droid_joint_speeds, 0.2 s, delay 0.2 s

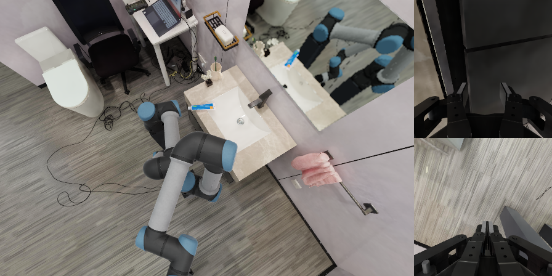R joints -320 -108 117 -99 -90 17, -186 -582 807, 0 -1 -100, -40 92 -1, 1. L joints -289 -21 135 -145 -47 -58, 241 19 323, 85 36 -38, -41 -1 -91, 44. Camera 62 -388 1848, 15 25 -96, 86 -51 0

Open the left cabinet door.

[0.00, 0.00, 0.00, 0.00, 0.00, 0.00, 1.00, -0.01, 0.00, 0.00, 0.01, -0.02, -0.01, 0.48]
